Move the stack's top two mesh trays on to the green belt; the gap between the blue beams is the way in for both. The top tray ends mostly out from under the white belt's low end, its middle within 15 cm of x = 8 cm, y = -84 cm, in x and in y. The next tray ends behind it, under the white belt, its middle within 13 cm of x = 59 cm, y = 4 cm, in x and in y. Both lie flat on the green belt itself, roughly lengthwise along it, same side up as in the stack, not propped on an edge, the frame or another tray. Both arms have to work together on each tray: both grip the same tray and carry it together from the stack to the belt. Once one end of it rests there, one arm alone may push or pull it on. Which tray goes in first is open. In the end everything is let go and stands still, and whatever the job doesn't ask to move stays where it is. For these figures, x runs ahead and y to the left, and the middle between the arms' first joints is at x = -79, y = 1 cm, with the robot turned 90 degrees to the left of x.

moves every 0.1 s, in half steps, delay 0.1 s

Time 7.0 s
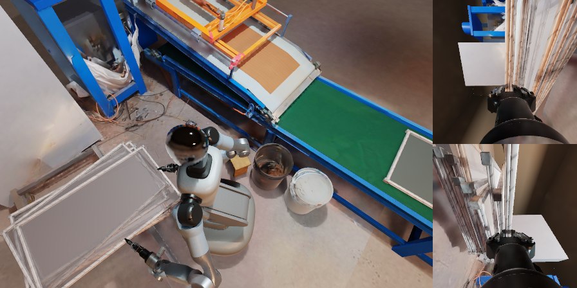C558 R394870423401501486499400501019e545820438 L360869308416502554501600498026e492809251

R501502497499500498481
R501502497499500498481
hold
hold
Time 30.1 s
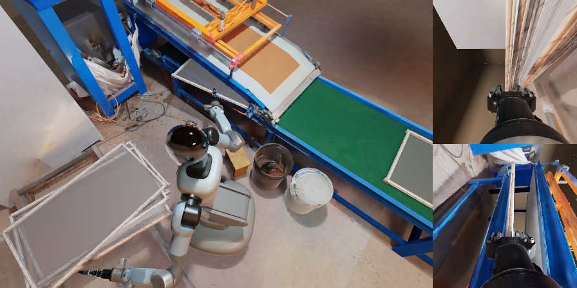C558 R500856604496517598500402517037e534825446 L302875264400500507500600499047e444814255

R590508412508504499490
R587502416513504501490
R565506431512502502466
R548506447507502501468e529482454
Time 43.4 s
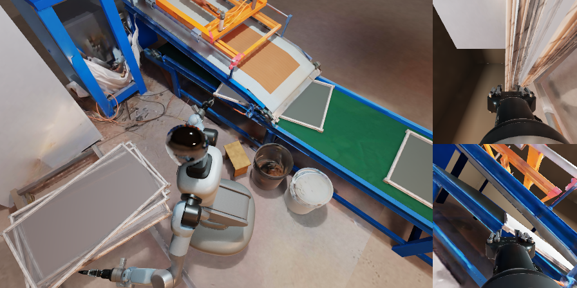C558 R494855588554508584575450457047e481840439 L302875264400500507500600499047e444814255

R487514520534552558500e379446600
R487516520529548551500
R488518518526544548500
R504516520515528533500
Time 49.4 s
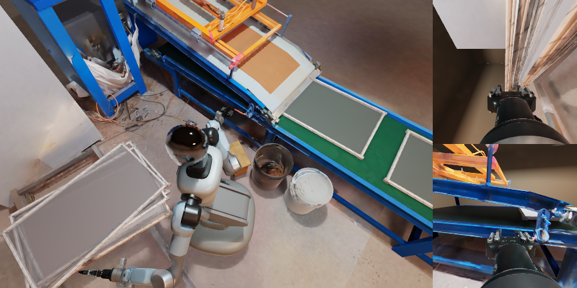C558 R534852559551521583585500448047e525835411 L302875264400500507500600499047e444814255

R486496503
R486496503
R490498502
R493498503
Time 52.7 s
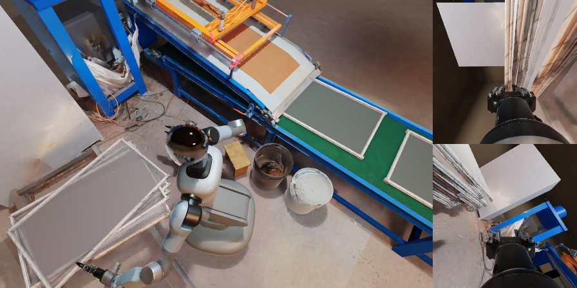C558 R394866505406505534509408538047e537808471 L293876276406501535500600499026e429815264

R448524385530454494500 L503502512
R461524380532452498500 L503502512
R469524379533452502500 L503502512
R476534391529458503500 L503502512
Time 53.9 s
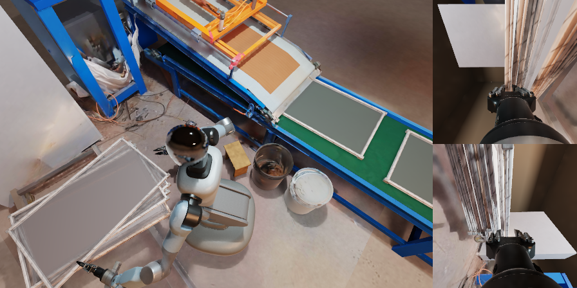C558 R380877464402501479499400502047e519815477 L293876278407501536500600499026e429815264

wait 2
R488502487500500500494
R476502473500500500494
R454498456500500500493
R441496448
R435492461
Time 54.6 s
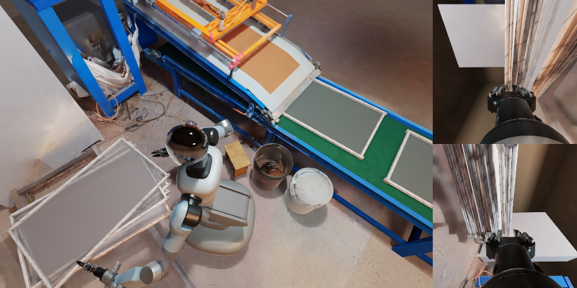C558 R373878456402502479498400502039e516818474 L293876278407501536500600499026e429815264

R437494478
R451498491
R465502494
R484504498500500500460
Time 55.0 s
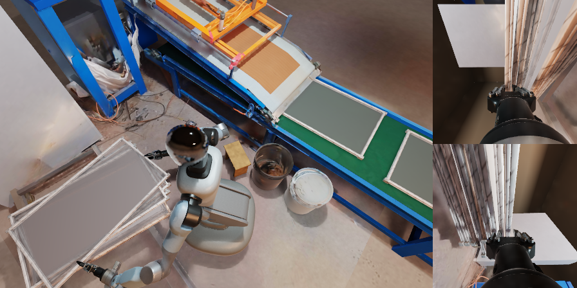C558 R363877453402501479499400502039e511823472 L293876278407501536500600499026e429815264

R496502500500500500460
R500502500500500500473
R500506500499500498481
R500506500499500498481
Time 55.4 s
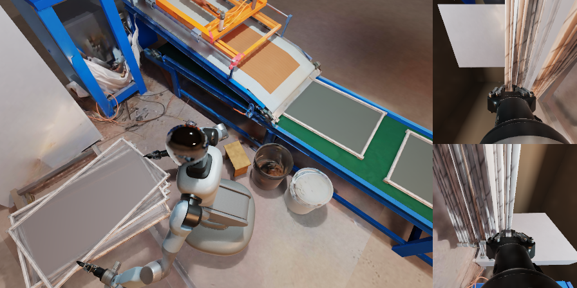C558 R362877453402500479499400502019e510823472 L293876278407501537500600499026e430814263

R500504500499500498481
R500504500
R500504500
R500504500
R500504500
R500504500
R500504500
R502504499
R502504499
R500504500
R500504500
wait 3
R500490500502500499490 L502490499
R500476500 L502478499
R511446506503502501490 L503452512503502501490
R520420513501504504490 L503432523503504503490
R546412535502508506490 L504420559504508505490
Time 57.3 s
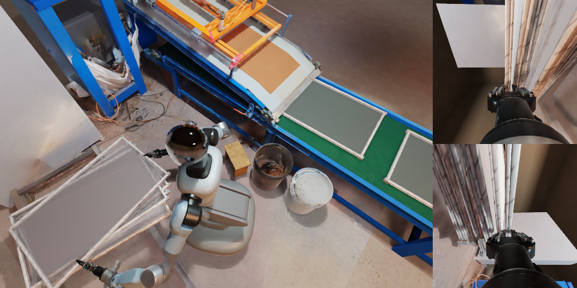C558 R365871455402504481496400501019e516818475 L294872281407503538503600498026e433811258

R569412554501512508490 L504412585503510507490
R589418566500516506490 L508414607503512507490
R596422567500518506490 L514418611504514505490
R601428565502516506490 L517422614504514505490
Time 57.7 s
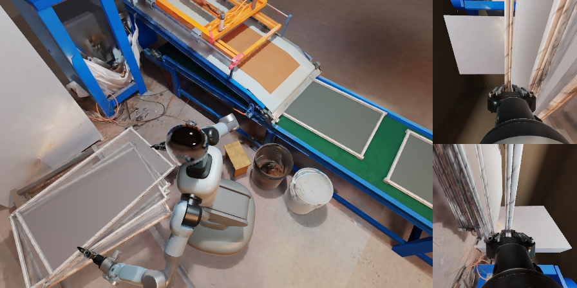C558 R383859469400503493497400501019e530802480 L297860302411503546503600499027e437807252

R604432566502516506490 L520424615502514506490
R607440567502518506490 L524432620502514506490
R610446564502520506490 L526438619502514506490
R613456561502520506490e551416488 L529448620504514505490
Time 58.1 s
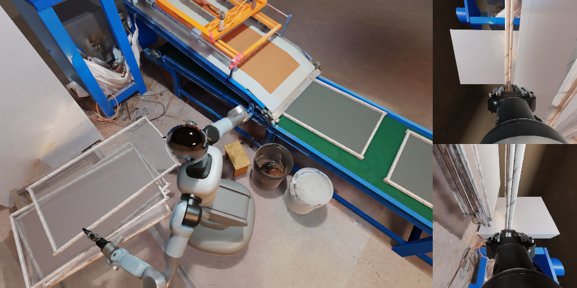C558 R406851483400503507497400501019e544784481 L302851326416503555502600498027e437806251

R613464562502520506490e548426481 L530456624504514505490
R614476560503520503490 L533466625504514505490
R617480561501520504490 L535470630504516505490e491532532
R621484559501520504490 L537472631504516505490e489536537
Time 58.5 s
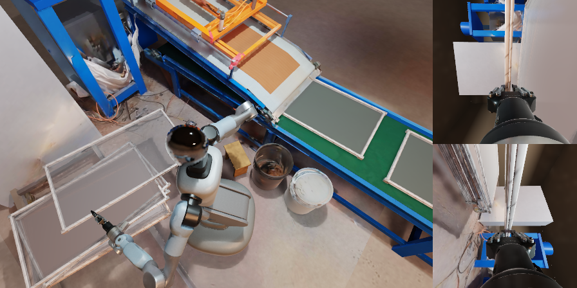C558 R431848496403503522498400502019e554771475 L310849352423503563502600498027e435810256

R620484558503520503490 L539470631504516505490
R618486554503520503490 L542472632504516505490
R618484554504522505490 L545470633504516505490
R618484552504522505490 L546472632503516503490
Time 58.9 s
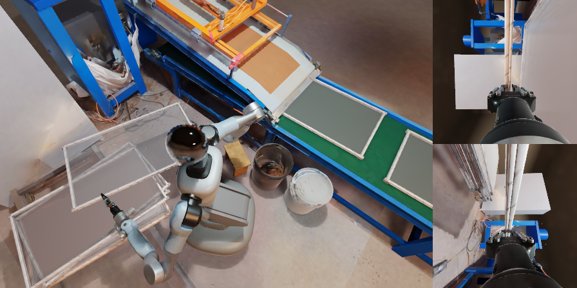C558 R457848508407503537498400502019e562764466 L319848379430502571502600498027e432816264

R617486550503522503490 L548474631503516503490
R614486547503520503490 L550474631504516505490
R615486545503520503490e530498436 L552474630506516504490
R611486542503520503490e532506429 L553474627505516502490
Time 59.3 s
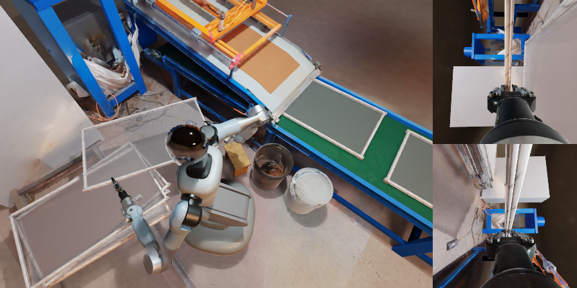C558 R482848517414503551498400502019e567761456 L330847406439502579501600498027e427822276

R611486540503522503490 L555476627503516503490
R608484539506520504490 L555476627505516502490
R609484536506520504490 L557478626505516502490e487524576
R606488533505520502490e515516440 L559482621503514501490
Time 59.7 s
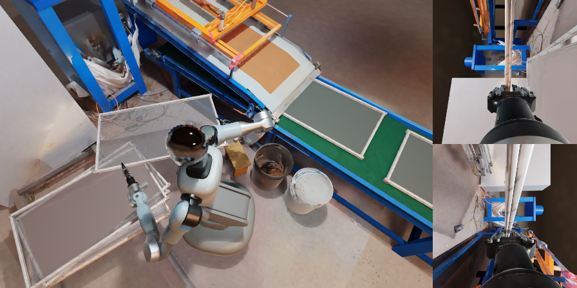C558 R507848524423503564499400502019e572762445 L342847433448502585501600498027e424827289

R602488530505520502490e515520434 L559480616503514501490
R598486530505520502490 L560480612505514502490
R594488529505518502490 L559482605505514502490
R587494523505516502490e502528462 L558490595504512500490
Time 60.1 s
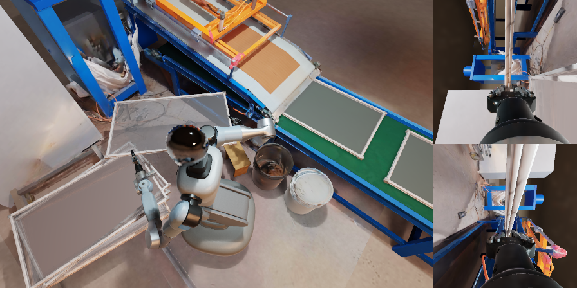C558 R528848529433503574498400502019e574765435 L355846455457502590500600498027e422830304

R584500520505516502490e502536461 L555494590504512500490
R570506519505514502490 L549504575504510500490
R557510518505510502490 L540506564504508500490
R533516513503506503490 L524514538504504500490e487492533
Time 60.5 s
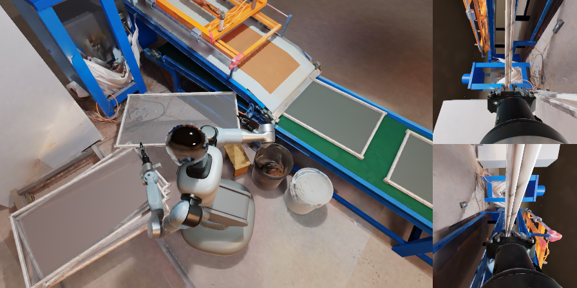C558 R544852532440503580498400502019e574771430 L365850471463502593500600498027e422831316

R516522509503504503490e491546488 L510520520e487490520
R500520504e492542486 L500514506
R497516503 L499508503
R497508503
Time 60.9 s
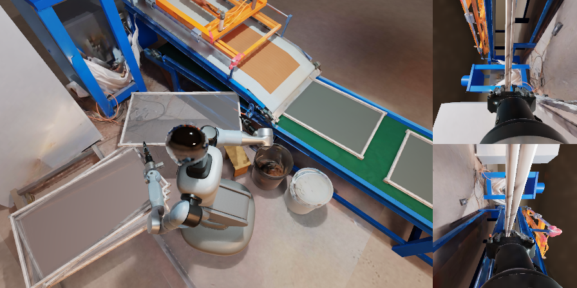C558 R546855533442500581500400501019e573777429 L367854474464501593500600499027e421830319

R496504501 L497496499
R496504500 L497494499
R496504500 L497494499
R496504501 L497494499
R496504501 L497494499
R496502500 L497496499
R496502500 L497496499
R496502500 L497496499
R496502500 L497498499
R496502500 L497498499
R496502500
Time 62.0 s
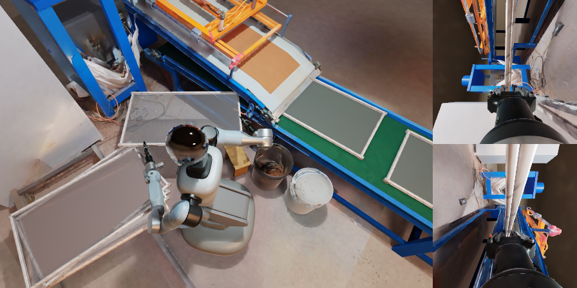C558 R546856533442500581500400500019e572779429 L367854474464500593500600500027e421830320

R496502500
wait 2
R497504499500498500529
R497506499500498500529
R498506501501500502524
R505500502503502501508
R521494487
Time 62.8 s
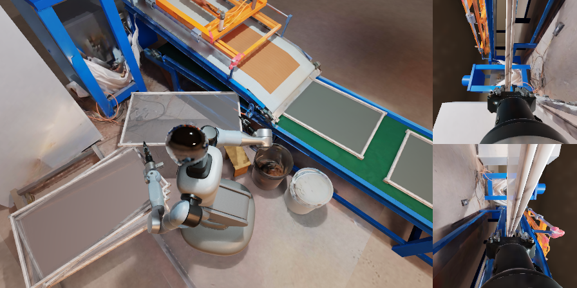C558 R545858533441502581499400501046e572779429 L367854474464500593500600500027e421830320

R538488472
R557478454e506490461
R566470444e508482456
R552430451
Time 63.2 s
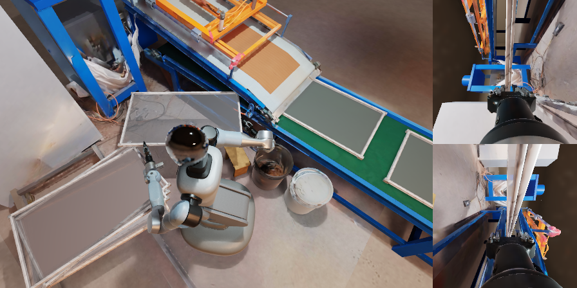C558 R553856524440502580499400501047e573776424 L367854474464500593500600500027e421830320

R529400460
R481392458503496503500
R443402454503490503500
R396426449501486504500
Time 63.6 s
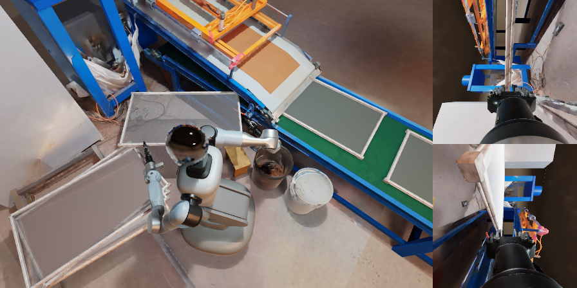C558 R550839514438502578498400501047e575761416 L367854474464500593500600500027e421830320

R372442448501486504500
R357456445502486506500
R357462445502488506500e497452503
R357468445502488506512e499460518
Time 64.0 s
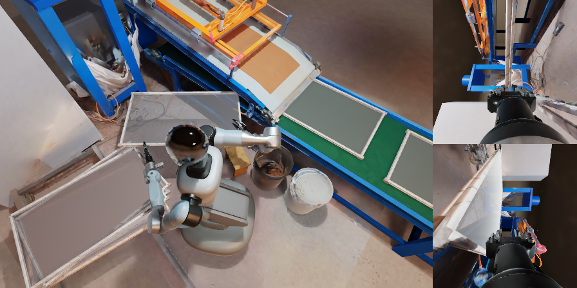C558 R524832503431502572497400501047e575749412 L367854474464500593500600500027e421830320

R355474444500488506512
R356476446500490506513
R356476448500490506507e501494536
R356478448502492506500e501504558
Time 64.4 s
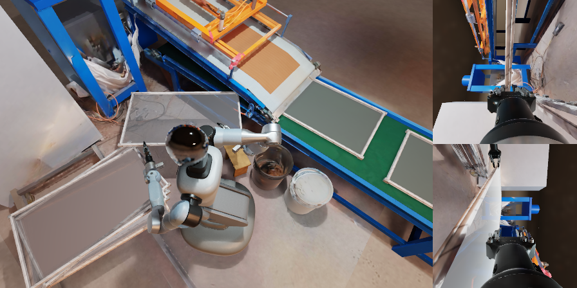C558 R494830492425502566498400500062e575747415 L367854474464500593500600500027e421830320

R355484444500490504500
R356486446499490507500
R355486450500490506500e500562558
R355490450500490506500e494580567
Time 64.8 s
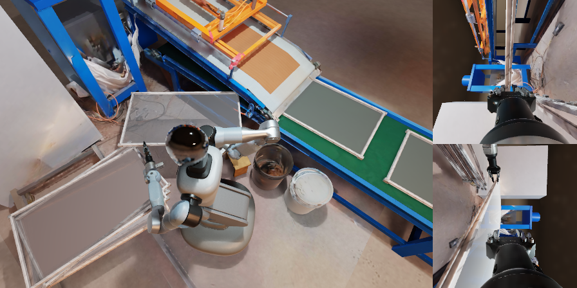C558 R465830481421502561497400500063e575755425 L367854474464500593500600500027e421830320

R353492445500490506500
R357496449500490506500
R355500450499488507500
R359506453500490506500e461642500
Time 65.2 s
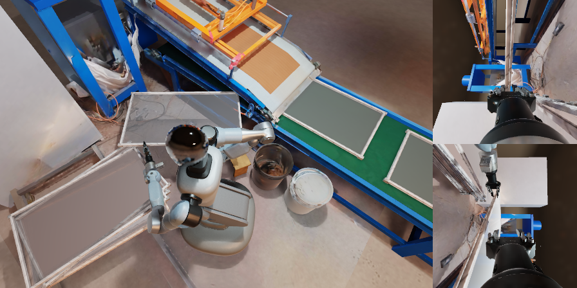C558 R435833469416503554497400501063e571777434 L367854474464500593500600500027e421830320

R360510452500490506500e449648480
R381528466
R394542471
R435568483e445592453
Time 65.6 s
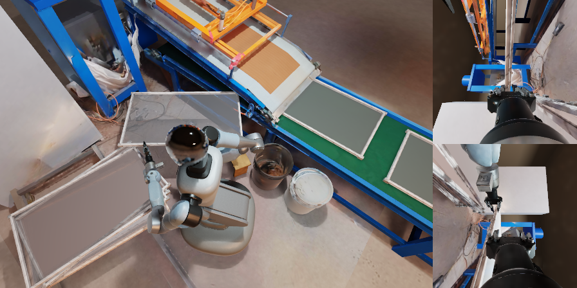C558 R409838461413501550499400500063e561802432 L367854474464500593500600500027e421830320

R472584494e463560444
R500578515499506498500
R504556526500508500500
R506526547501514502500
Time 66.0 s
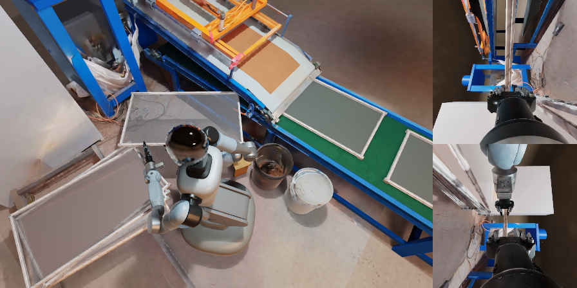C558 R406852461414501552499400501063e554814426 L367854474464500593500600500027e421830320

R506512564500518500500
R506498562501518502500
R507496551501514502500
R505500528501508502460
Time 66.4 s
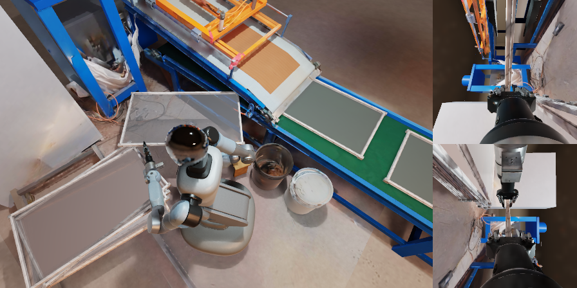C558 R406854472420501560499400501063e551817424 L367854474464500593500600500027e421830320

R503498514501504502460
R504498505501502502460
R504498505501502502466
R503498503501502502474
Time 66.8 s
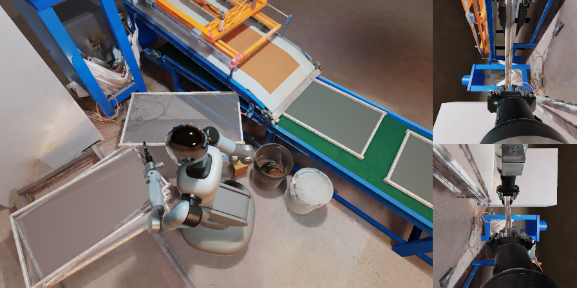C558 R406854473421501561499400500027e550818424 L367854474464500593500600500027e421830320

R503498503501502502474
R503498503500500500474
R503498503
R503498503
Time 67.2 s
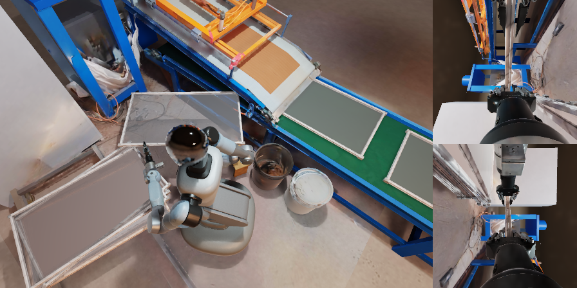C558 R407854473421501561500400501027e550818423 L367854474464500593500600500027e421830320

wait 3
L497502499500500500526
L497504499500500500526
L500506500500500500522
R497494503 L505512502498502501507
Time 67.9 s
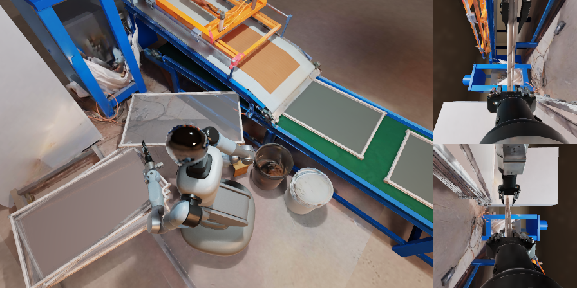C558 R407855473421502561499400501026e551817424 L366853474463498593500600502050e420830319

R497492503 L514516492e491494488
R496492501 L518516480e490494474
R486494514501502502490e487514494 L528516457
R475496529501504502490e476524499 L535514443
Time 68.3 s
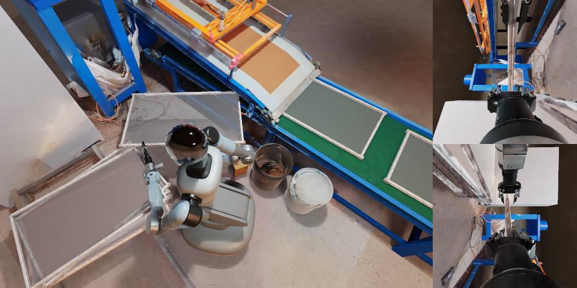C558 R406854474421502562499400501026e548819424 L367852469463498593499600502051e420830314

R454500557501508502490 L543516429497500497500
R437504579501512502490 L547514423
R428502595501516502490 L549506412497494497500
R427502598501518502490 L548500403497488499500
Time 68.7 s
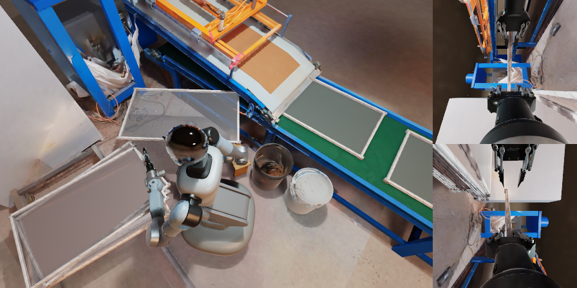C558 R396855489427501568499400501026e537828427 L371852452459499591499600501051e424830299

R431504601501518502490 L554494408499486498500
R431504603500518500490 L548492410499486496500
R436504605500518500490e392542511 L539496435499490496500
R437500607501520502490e388536506 L530502458499494496500
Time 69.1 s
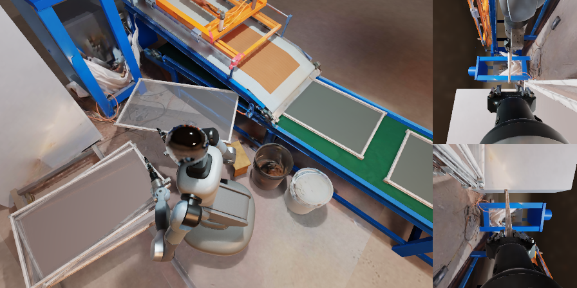C558 R382856511437501578500400501026e517837432 L377849434449498586499600501051e431829284

R442500609500520500490 L521508483
R445502610500520500490 L515514494
R453502614500520500490e387510524 L511514500
R458502616500520500490e385502520 L513516499
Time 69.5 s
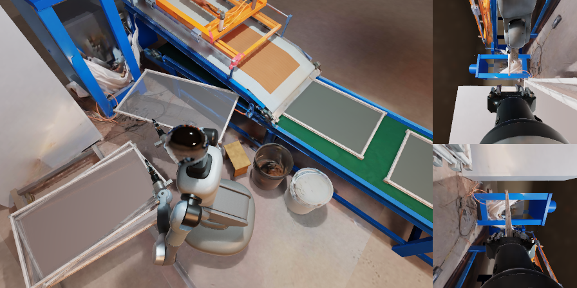C558 R371856533449500586500400500026e495841437 L378848432448498585499600502051e433828280

R468504618499520498490 L513516499
R474504618499520498490 L513516499
R489502623500520500490 L509512501
R500502625500520500490 L507508501
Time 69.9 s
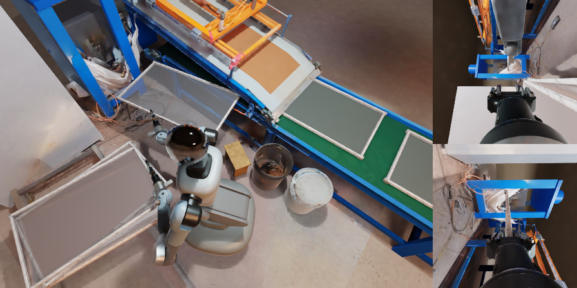C558 R366855557462500592501400500026e475839444 L379849432448499586500600501051e434828280

R517508623499518498490 L503504501
R528506618499516498490e435466543
R545508613499512498490e456470541 Le511504500
R558506608499512498490 Le511506500
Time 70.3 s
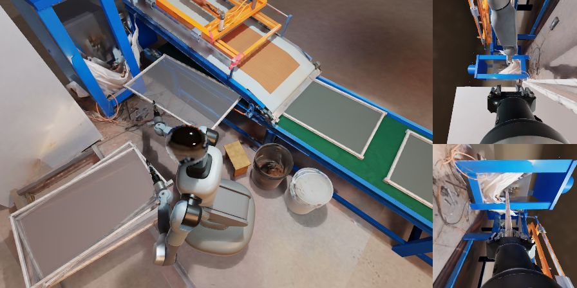C558 R372856581472500596501400500026e463833453 L380849432449500586500600500051e434829280

R575506601499512498490
R580504593500508500490
R587504582500506500490
R591504576499506498490
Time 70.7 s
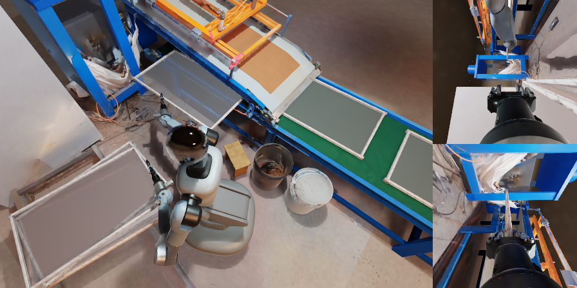C558 R388856601479500598501400501026e463829462 L380849432448500586500600500051e435829280

R590504563
R589504557
R589504551499502498490
R588502549
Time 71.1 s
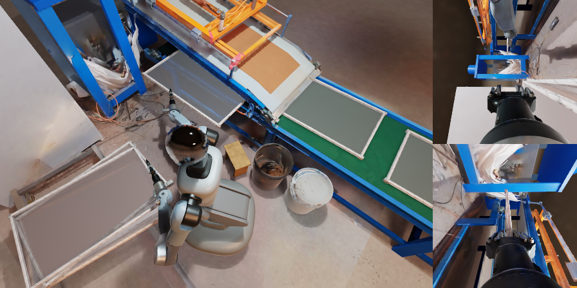C558 R405856613480500598500400500026e470827468 L380849432448500586500600500051e435829280

R588504542
R587504541
R566502530
R547502520
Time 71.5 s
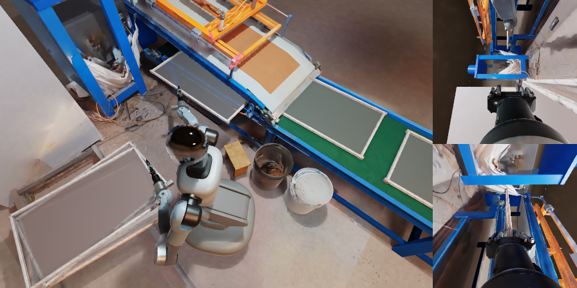C558 R422856620481500598500400500026e478827471 L380849432448500586500600500051e435829280

R521504509
R509504505
R503504501
hold
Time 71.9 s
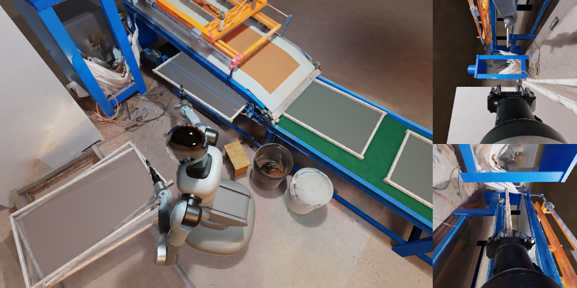C558 R424856621481500598500400500026e480826472 L380849432448500586500600500051e435829280

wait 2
R501508502500500500531
R501516502500500500531
R500518500500500500526
R497520499498500501509
R489524478
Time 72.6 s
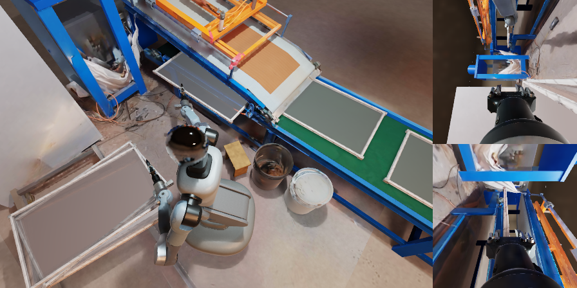C558 R425857622482499598500400499056e480826471 L380849432448500586500600500051e435829280

R486518460
R486516432
R491510418
R526506410
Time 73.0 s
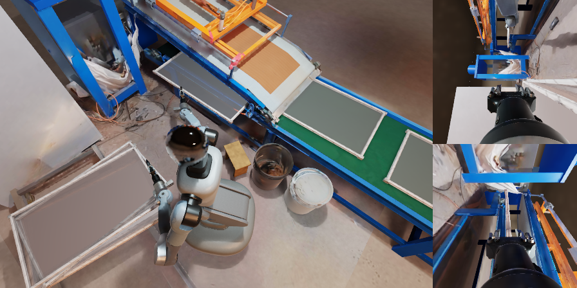C558 R424859611482501598500400501056e486831463 L380849432448500586500600500051e435829280

R562502408
R593504409
R598504407
R599502419
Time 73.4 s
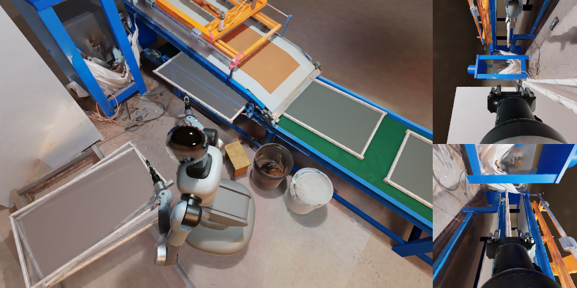C558 R440859593482500598500400500056e504837448 L380849432448500586500600500051e435829280

R595502430
R578502464500500500494
R568506492500500500494e554484489
R549506504498500501494e538484504
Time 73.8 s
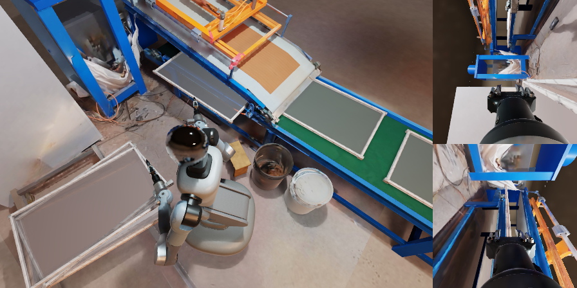C558 R457859586482499598501400500052e518837438 L380849432448500586500600500051e435829280

R534508504
R513508501497500499460
R506508500497500499460
R500510496498500501461
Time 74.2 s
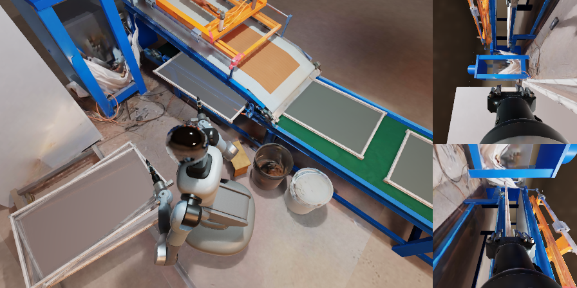C558 R462859587482500598500400500027e522835438 L380849432448500586500600500051e435829280

R499508496500498500474
R499508496500498500474
R499506496498500501474
R499506496
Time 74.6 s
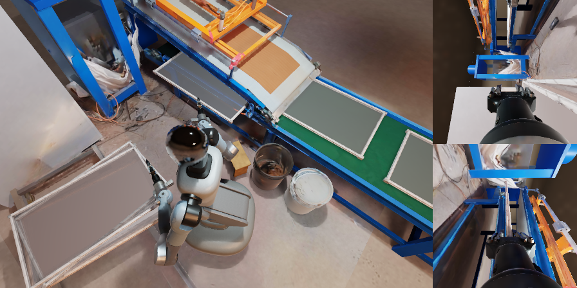C558 R462859587482500598500400500027e522835438 L380849432448500586500600500051e435829280

R499506496
R499506498
R499504498
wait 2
R504492505
R506482510502500499490
R517460521
